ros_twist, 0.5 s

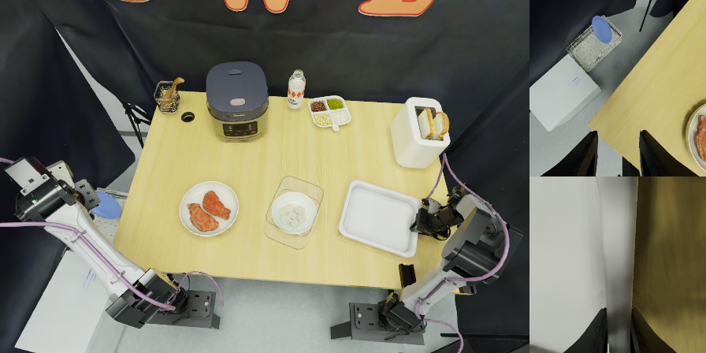R 285 -443 26, 7 24 -97, -28 -93 -25, 15. L 186 532 313, 39 34 -86, 64 -77 -1, 29. Camera -100 49 1009, 49 3 -87, 7 -100 0

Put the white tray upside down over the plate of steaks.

right_twist: {linear: {x: 0.011, y: 0.037, z: 0.154}, angular: {x: 0.16, y: -0.13, z: 0.08}}
right_gripper: {position: 0.000}
left_twist: {linear: {x: 0.000, y: 0.000, z: 0.000}, angular: {x: 0.00, y: 0.00, z: 0.00}}
left_gripper: {position: 0.030}
